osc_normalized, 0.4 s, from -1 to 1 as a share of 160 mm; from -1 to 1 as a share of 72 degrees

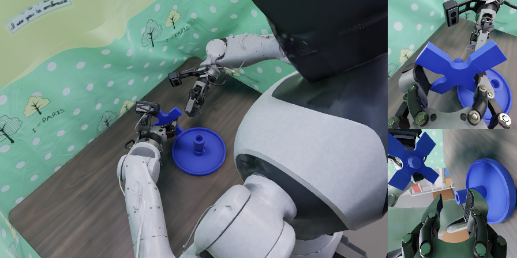R 410 -113 129, -20 92 -33, 9 -32 -94, 41. L 436 -9 184, 45 -84 -31, -87 -49 6, 83. Camera -23 390 1015, 35 -43 -83, -77 -63 0

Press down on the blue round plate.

[-0.272, -0.173, -0.292, -0.145, -0.027, 0.078, 0.31, -0.213, -0.097, -0.066, 0.291, 0.203, 0.067, 0.30]
